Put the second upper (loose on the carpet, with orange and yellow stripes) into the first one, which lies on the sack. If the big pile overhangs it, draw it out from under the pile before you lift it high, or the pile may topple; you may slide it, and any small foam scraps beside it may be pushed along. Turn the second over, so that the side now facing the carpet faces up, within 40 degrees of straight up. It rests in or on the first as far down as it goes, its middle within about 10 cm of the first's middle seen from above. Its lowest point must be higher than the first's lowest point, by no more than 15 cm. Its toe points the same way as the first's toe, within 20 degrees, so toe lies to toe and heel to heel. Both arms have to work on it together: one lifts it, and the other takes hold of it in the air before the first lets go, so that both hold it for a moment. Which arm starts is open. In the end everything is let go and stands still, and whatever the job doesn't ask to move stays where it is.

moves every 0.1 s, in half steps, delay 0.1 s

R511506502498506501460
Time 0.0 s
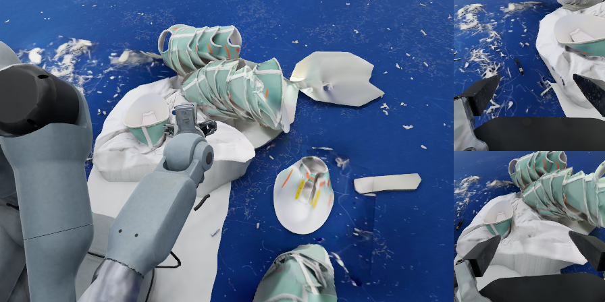C554 R469670399491557582599499511102e446619252 L334706419528556578595499467101e285628283

R520512503498510504460
R543528507496522508460
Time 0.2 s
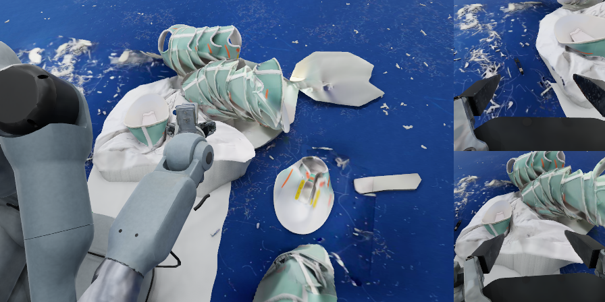C554 R471670399493558581600500509082e446620252 L334706419528556578595499467101e285628283

R567544509493534510468e507528520
R572546513493538510480e515530523
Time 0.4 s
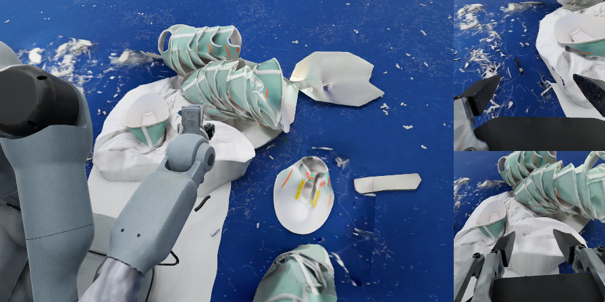C554 R476674400499559581600503499056e445623254 L334706419528556578595499467101e285628283

R568548511492534509490
R568546513493534510500
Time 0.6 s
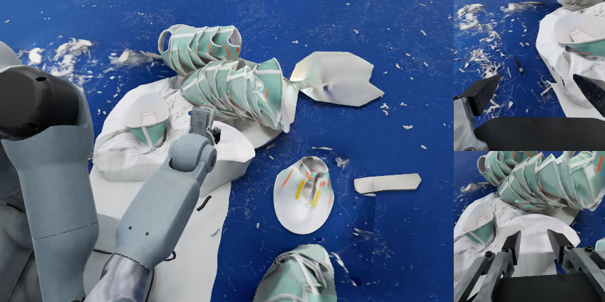C554 R484679401508562578599506485042e446626256 L334706419528556578595499467101e285628283

R571546514494536512500e515544539
R574544514496536511500e540524533
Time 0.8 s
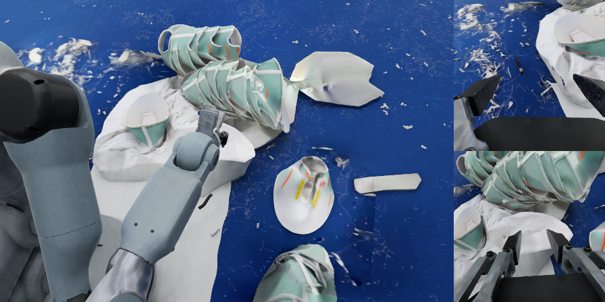C554 R491683402515564575595510472041e447632260 L334706419528556578595499467101e285628283

R576550510493536510500
R577550512493536510500
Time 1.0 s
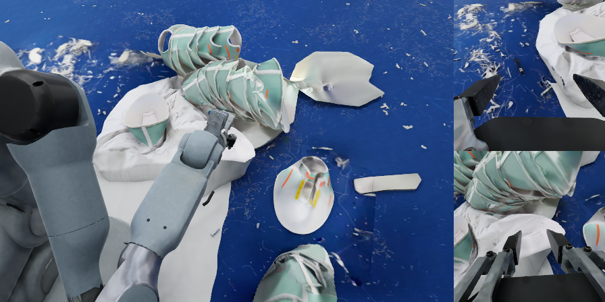C554 R499688403523567571590513459041e450634264 L334706419528556578595499467101e285628283

R577548515494536509500e532534549
R580548512497536510500
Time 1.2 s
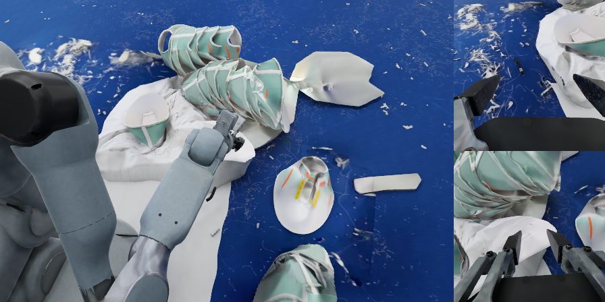C554 R507693404530569566583515446041e453638269 L334706419528556578595499467101e285628283

R581550511497536510500
R584550511497538510500e520540565
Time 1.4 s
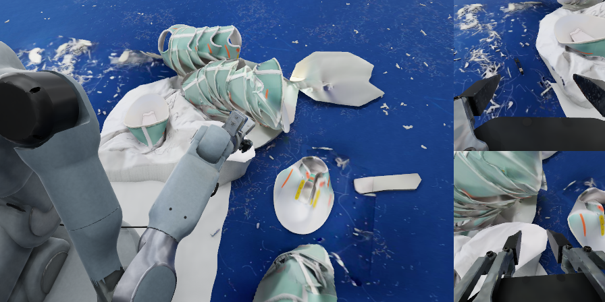C554 R516698405536571560575517436041e455643274 L334706419528556578595499467101e285628283

R584548514498536511500e532530566
R588550513497536510500
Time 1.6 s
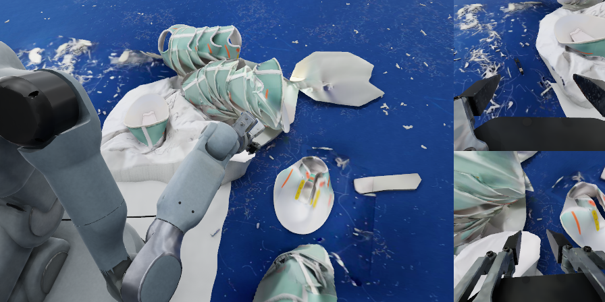C554 R524703406541573555564519426041e456647281 L334706419528556578595499467101e285628283

R591550511499538508500
R588550513499538508500e539518574
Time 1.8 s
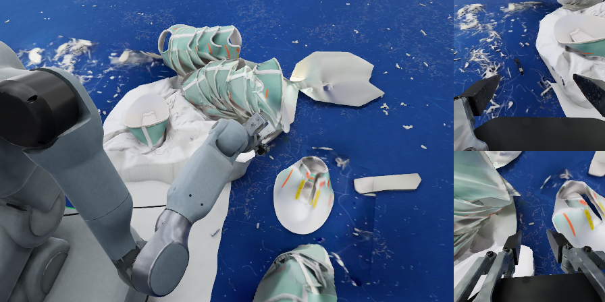C554 R534708406546575548553520418041e458650289 L334706419528556578595499467101e285628283

R588552511497538510500e552506571
R594552508499536508500
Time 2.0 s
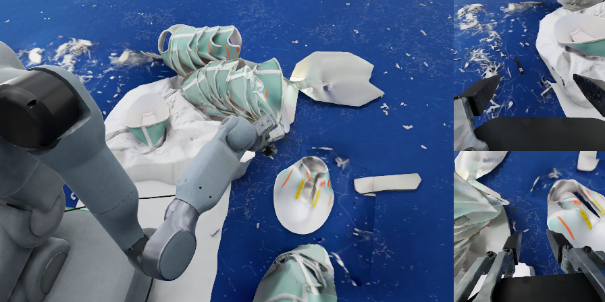C554 R543713408550577541540522411041e461653297 L334706419528556578595499467101e285628283

R596554510502538509500
R597556509500540507500e539502594
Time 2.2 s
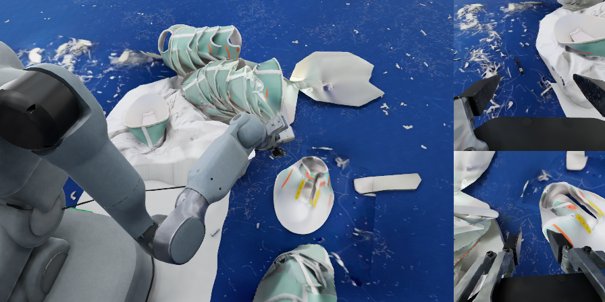C554 R553718408552578534528523407041e465653305 L334706419528556578595499467101e285628283

R598552510500540507500e544492600
R598554506499538508500
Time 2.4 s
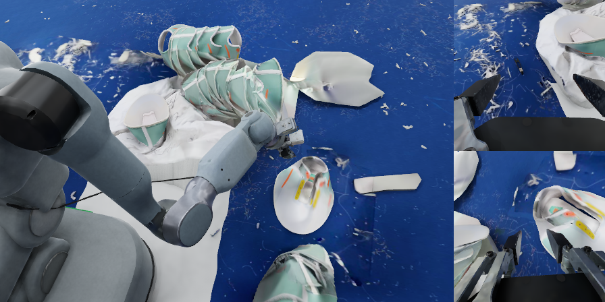C554 R563723410555579527513524404041e469654315 L334706419528556578595499467101e285628283

R596556507500538507500
R570540507499528506500
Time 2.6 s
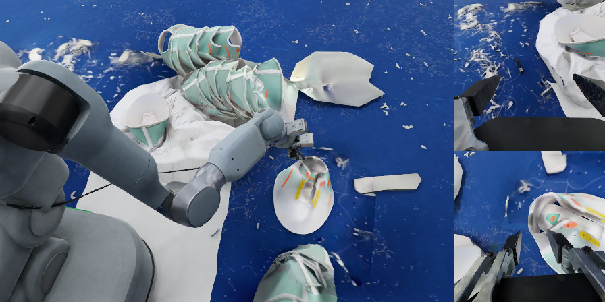C554 R573728410556580519499524403041e473652326 L334706419528556578595499467101e285628283

R541526504499518506500
R520512503501508502500
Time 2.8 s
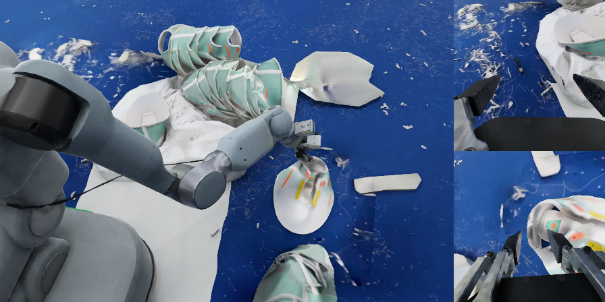C554 R580732411556581514490524403041e475650334 L334706419528556578595499467101e285628283

R506504501
hold
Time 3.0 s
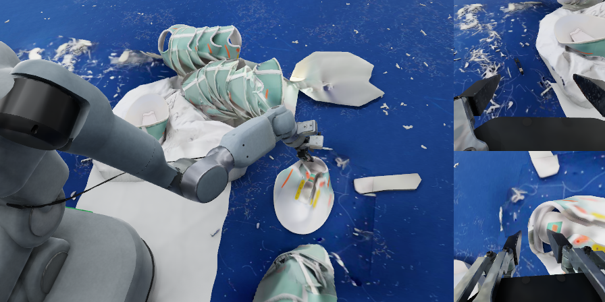C554 R581733411556581514488524404041e476650337 L334706419528556578595499467101e285628283

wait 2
R506508501
R510514503
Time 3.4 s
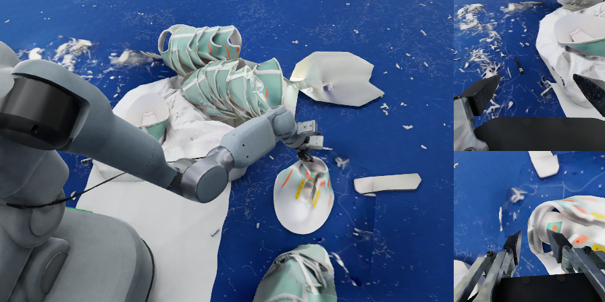C554 R581733411557581514488524404041e476649337 L334706419528556578595499467101e285628283

R512516503498498501500
R512514503
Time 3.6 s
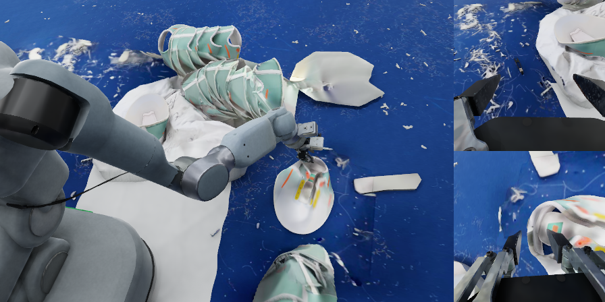C554 R582735411556581514488524404041e477649338 L334706419528556578595499467101e285628283

R512514503499498498500
R507512502
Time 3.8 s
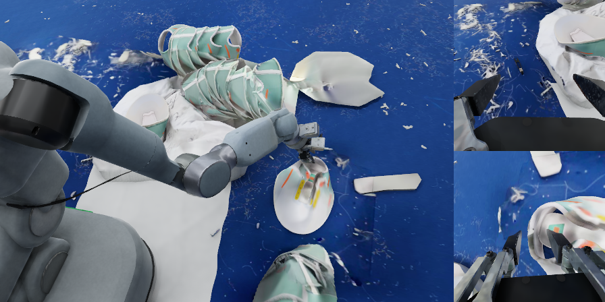C554 R584736412556581514489524404041e478648340 L334706419528556578595499467101e285628283

R507512502
R511512504
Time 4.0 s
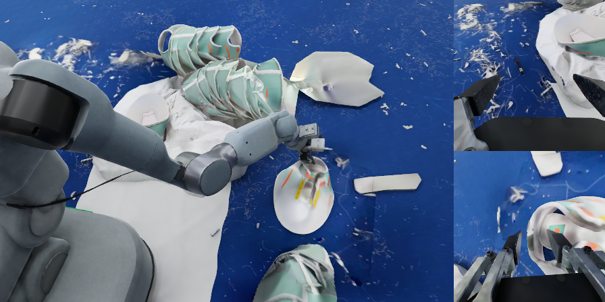C554 R584737412557581514490524403041e478647341 L334706419528556578595499467101e285628283

R512514503
R512516503
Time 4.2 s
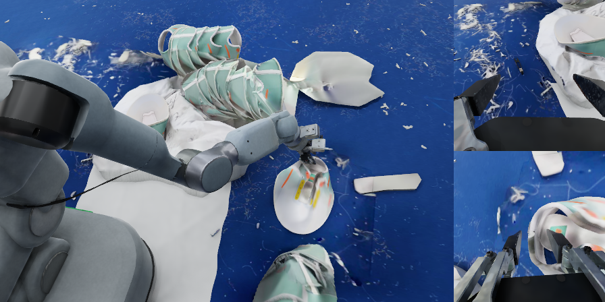C554 R585739412557581514490524403041e479647342 L334706419528556578595499467101e285628283

R512516503500498500500
R508510501
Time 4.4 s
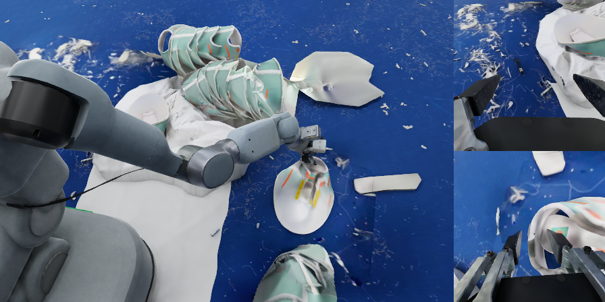C554 R587740413557581514490524403041e480645344 L334706419528556578595499467101e285628283

R509512498
R511512504
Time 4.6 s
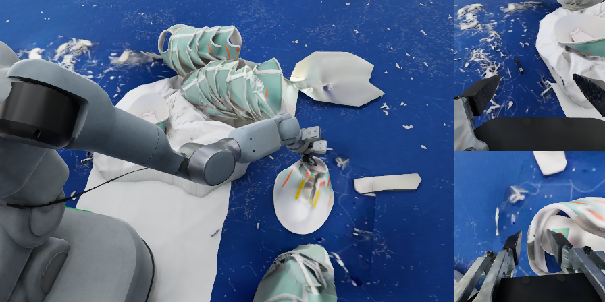C554 R587742413557581515491524403041e480644346 L334706419528556578595499467101e285628283

R512514503
R511516502
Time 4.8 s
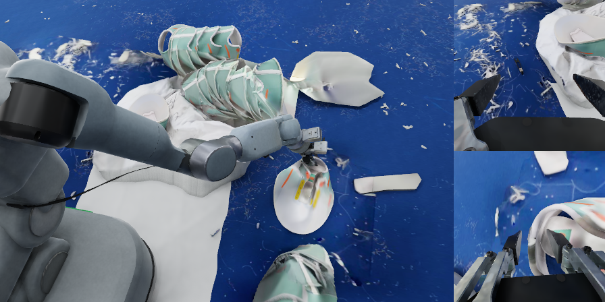C554 R588743413557581515491524403041e481643348 L334706419528556578595499467101e285628283

R511516502
R507512500
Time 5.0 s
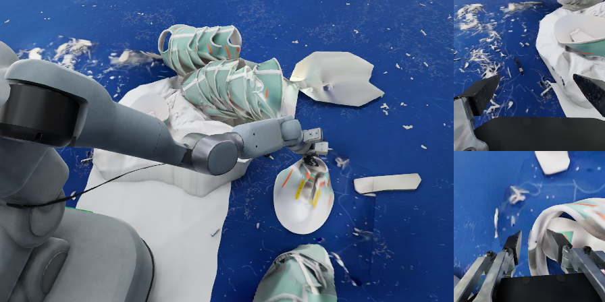C554 R590745413557581515491524403041e482641351 L334706419528556578595499467101e285628283

R504504499
hold
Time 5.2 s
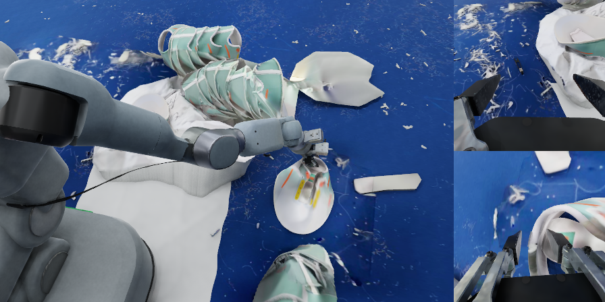C554 R590746413557581515491524403041e483639353 L334706419528556578595499467101e285628283

hold
hold
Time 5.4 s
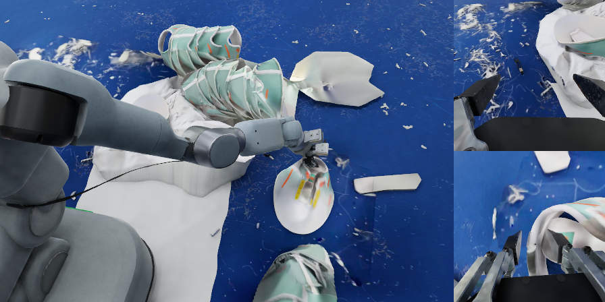C554 R590746413557581515491524403041e483639354 L334706419528556578595499467101e285628283

hold
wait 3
R500500500500500500460
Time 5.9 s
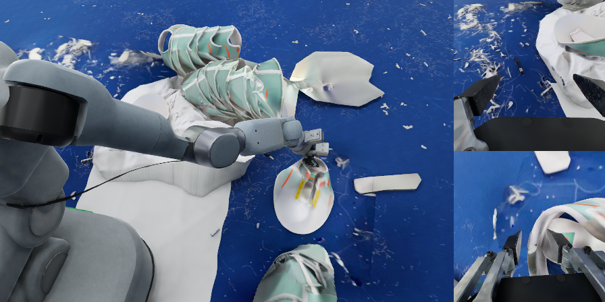C554 R590746413557581515491524403041e483639354 L334706419528556578595499467101e285628283

R500500500500500500460
R500500500500500500472
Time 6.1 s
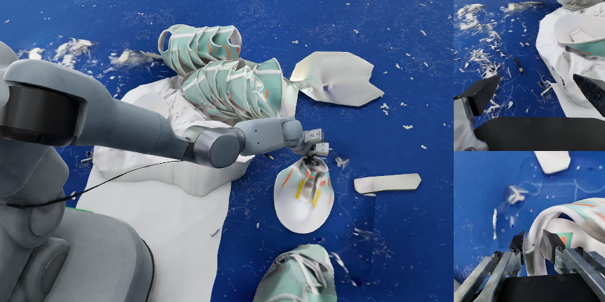C554 R590745413557581515491524403024e483639354 L334706419528556578595499467101e285628283

R499502498498500501481
R497502500498500501485
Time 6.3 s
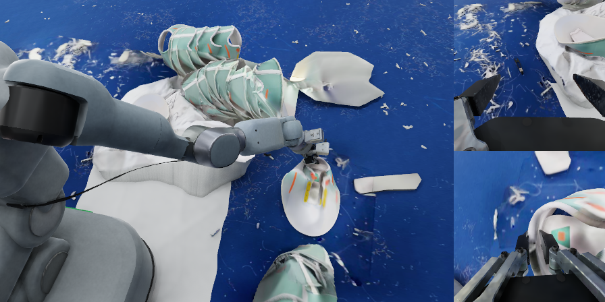C554 R591745414557581515491524403017e483639354 L334706419528556578595499467101e285628283

R499502498500500500485
R499502498500500500485
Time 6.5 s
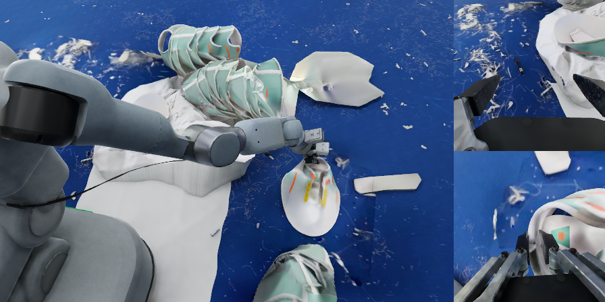C554 R591745414557581514491524403017e483639354 L334706419528556578595499467101e285628283

R497488502
R498472507
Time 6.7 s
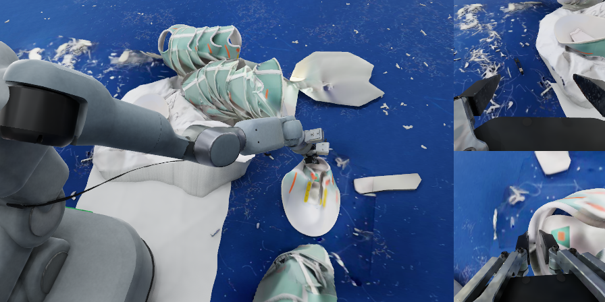C554 R591745413557581514491523403016e483639354 L334706419528556578595499467101e285628283

R483438508507498502490
R469412506512494503487 Le480496510
